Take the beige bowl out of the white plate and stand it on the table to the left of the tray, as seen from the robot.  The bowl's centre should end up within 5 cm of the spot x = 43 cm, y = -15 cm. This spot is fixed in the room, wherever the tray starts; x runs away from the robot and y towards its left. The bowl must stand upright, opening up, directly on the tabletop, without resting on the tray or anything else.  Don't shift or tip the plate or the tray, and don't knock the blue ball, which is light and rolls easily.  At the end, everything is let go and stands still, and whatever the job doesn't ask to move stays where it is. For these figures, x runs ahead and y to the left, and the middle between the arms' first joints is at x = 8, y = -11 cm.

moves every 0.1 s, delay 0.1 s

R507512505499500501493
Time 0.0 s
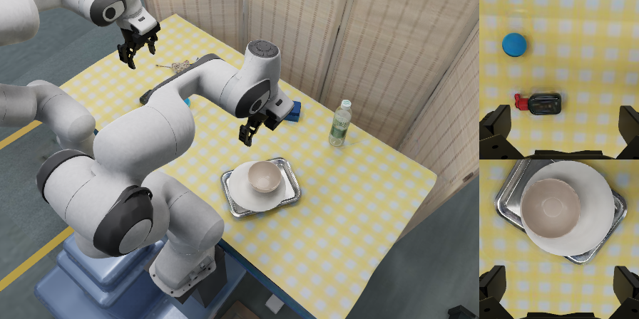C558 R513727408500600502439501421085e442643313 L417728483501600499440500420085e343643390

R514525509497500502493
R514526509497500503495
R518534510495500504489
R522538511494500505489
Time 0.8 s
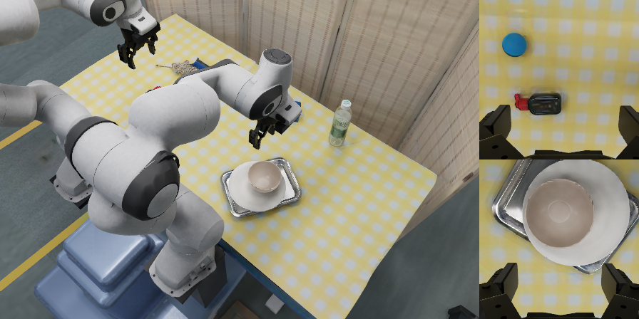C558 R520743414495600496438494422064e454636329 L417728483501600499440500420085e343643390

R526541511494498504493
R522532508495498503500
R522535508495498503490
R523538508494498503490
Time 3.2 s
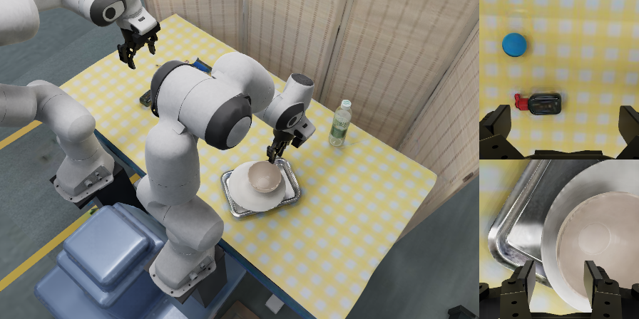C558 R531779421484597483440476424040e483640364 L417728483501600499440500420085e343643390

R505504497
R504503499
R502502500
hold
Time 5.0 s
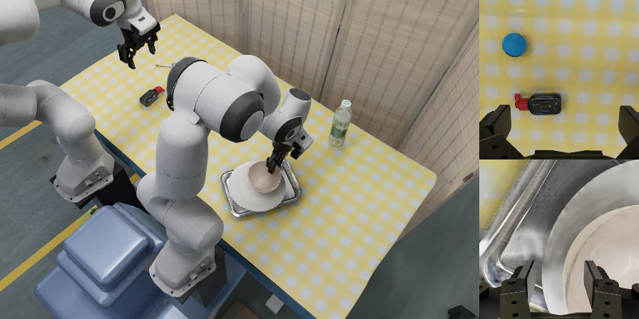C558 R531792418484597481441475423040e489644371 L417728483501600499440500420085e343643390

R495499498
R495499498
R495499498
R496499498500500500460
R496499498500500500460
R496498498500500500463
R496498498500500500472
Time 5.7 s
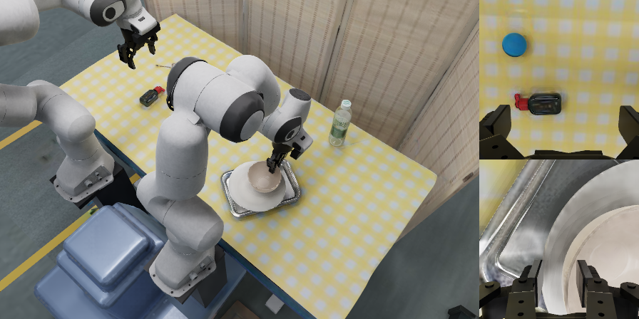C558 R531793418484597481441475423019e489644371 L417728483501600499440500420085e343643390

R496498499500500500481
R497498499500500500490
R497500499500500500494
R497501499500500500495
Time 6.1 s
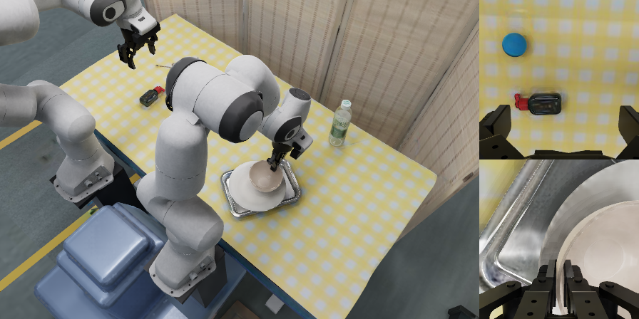C558 R531792418484597481441475423005e488644370 L417728483501600499440500420085e343643390

R497501499500500500495
R497501499
R497501499
R497501499
R497501499
R497494499
R497487499
R496476500
R495466501
R492462503
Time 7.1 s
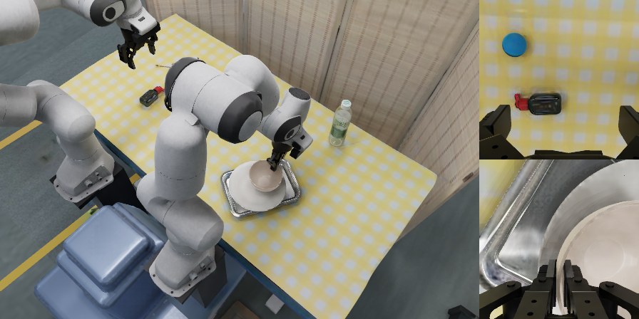C558 R531790418484597482441476423005e487643369 L417728483501600499440500420085e343643390

R490462504
R490471502
R492481500
R493488498498502501495
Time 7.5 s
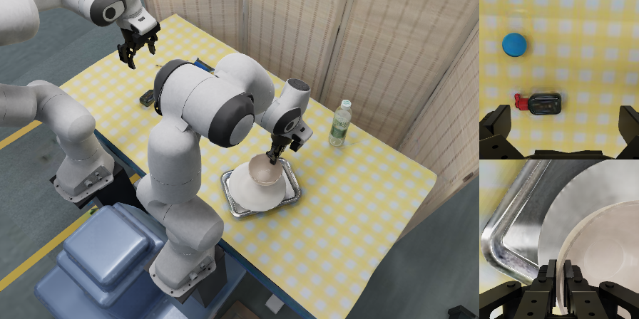C558 R530782420485597483442477422005e483640365 L417728483501600499440500420085e343643390

R495492497498502501495
R495492497498502501495
R496492498498502501495
R496492498498502501495
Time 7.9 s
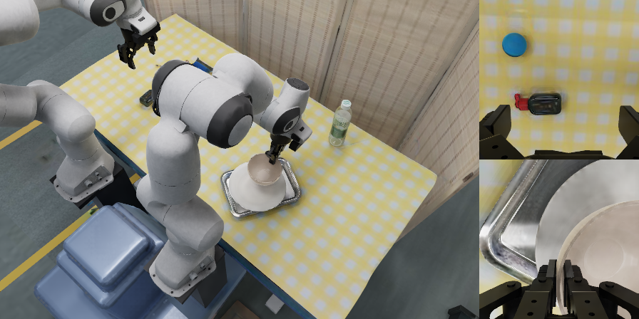C558 R529782420485597482442477422005e483640364 L417728483501600499440500420085e343643390

R496491498498502501495
R496491498498502501495
R496491498498502501495
R497491499498502501495
R497491499498502501495
R498492500
R498493500
R498493500
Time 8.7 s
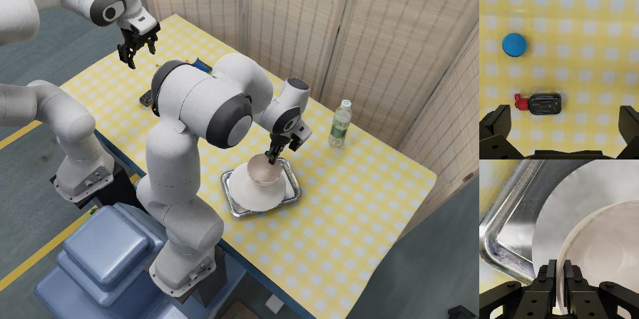C558 R529782419484597482443476422005e482640364 L417728483501600499440500420085e343643390

R498493500
R498493500
R498493501
R498493501
R499494501
R499495501
R499496501
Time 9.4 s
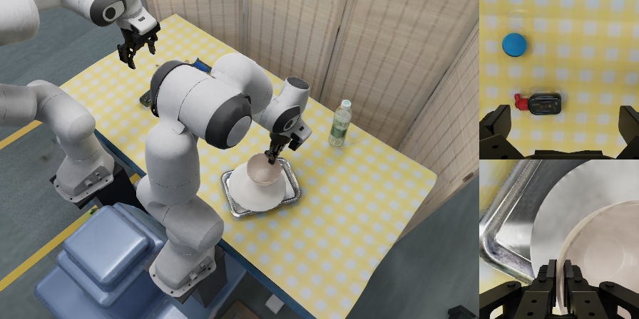C558 R529781419484597481442475422005e482640364 L417728483501600499440500420085e343643390

R500497501
R500498502
R501498502
R501499502
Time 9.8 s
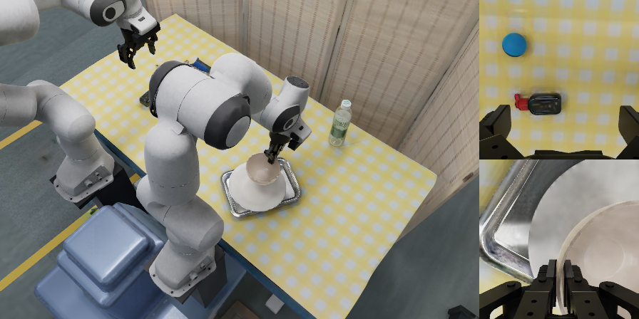C558 R528780419484597481441475423005e482639363 L417728483501600499440500420085e343643390

hold
R492500509
R483500517
R472500526
R466500532501500500495
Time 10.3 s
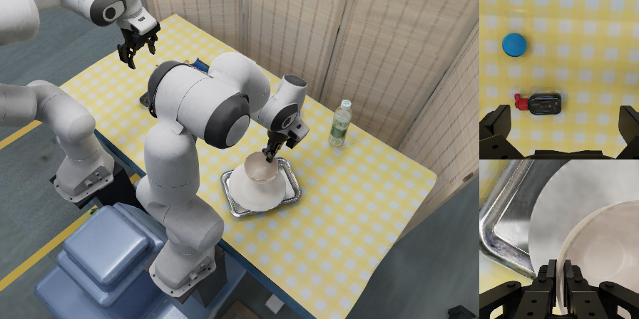C558 R525780422485597480441475423005e481639364 L417728483501600499440500420085e343643390

R466501531
R466501532
R466502532502502500495
R469503531502502501495
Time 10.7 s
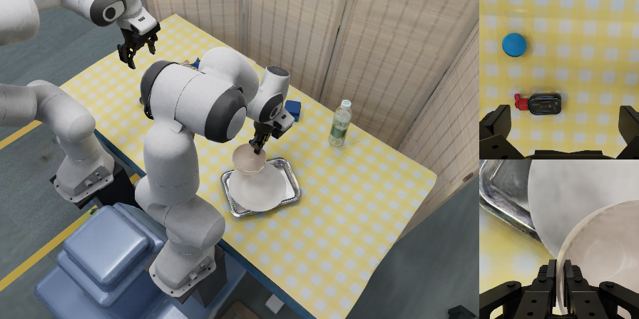C558 R513780430486597480442476422005e478639366 L417728483501600499440500420085e343643390

R467506533502502501495
R467508535502502501495
R469510534502502501495
R468513536502502501495
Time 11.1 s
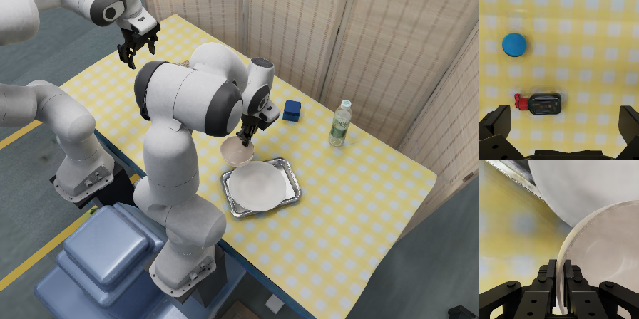C558 R503779438487597480442477422005e476640368 L417728483501600499440500420085e343643390

R468515537502502501495
R470516536503502501495
R470521536503502502495
R473523534503502502495
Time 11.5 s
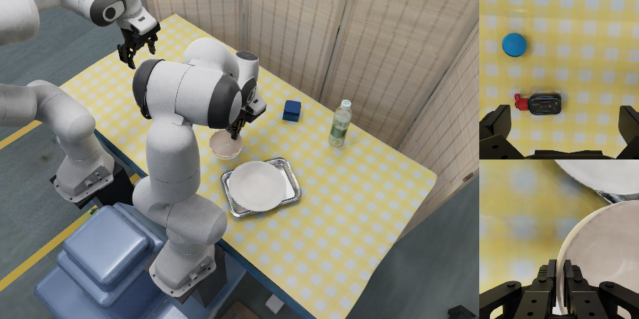C558 R493781446488597481442478422005e475641372 L417728483501600499440500420085e343643390

R476524531503502502495
R480523528502502502495
R486524522502502502495
R491524518502502502495
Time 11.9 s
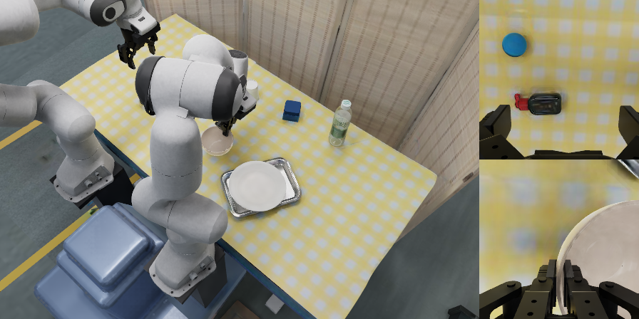C558 R485785451488597481442478422005e476644378 L417728483501600499440500420085e343643390

R495523515502502501495
R497521513502502501495
R498517512502502501495
R499516511502502501495
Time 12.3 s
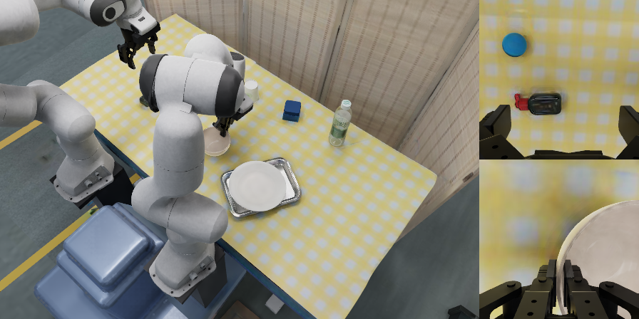C558 R484789453488597481441477422005e476646381 L417728483501600499440500420085e343643390

R500516510
R501516509
R501516508
R501516508
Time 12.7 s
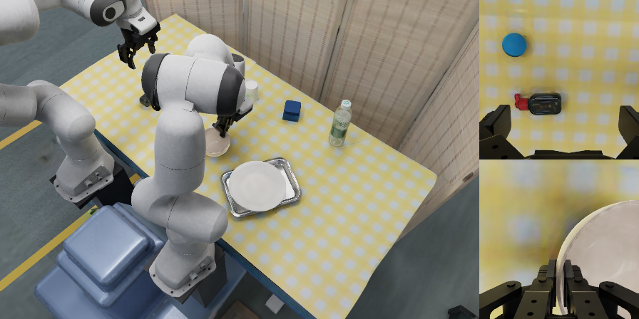C558 R483791453487597481441477423005e477647383 L417728483501600499440500420085e343643390

R501514508
R502512508
R502510508
R502509508
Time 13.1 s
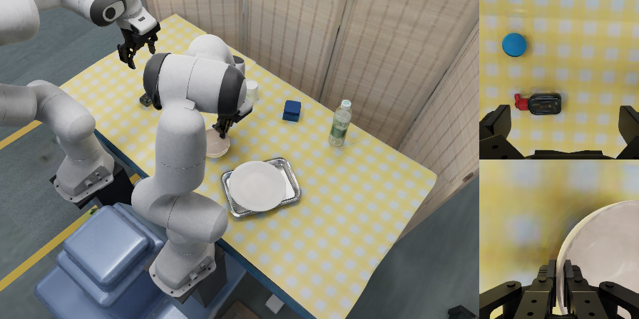C558 R483793453487597481441477423005e477647384 L417728483501600499440500420085e343643390

R502508508
R502509508
R502508506
R501507505
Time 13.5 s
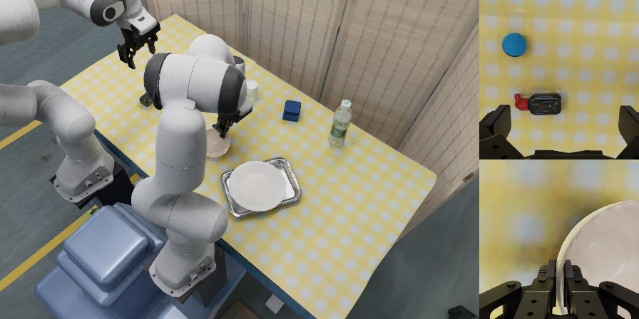C558 R483793454487597482441478423005e478648384 L417728483501600499440500420085e343643390

R501506505
R501506505
R501505505
R501506505
R501506504
R501506504
R501506504
R501505504
R501505504
R501505504
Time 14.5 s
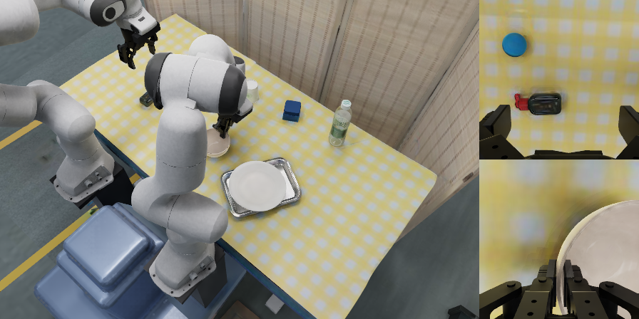C558 R483794455487598482441478423005e478648385 L417728483501600499440500420085e343643390

R501504503
R501504503
R501503503
R501503503
R501503503
R501503503
R501503503
R501503502
R501503502
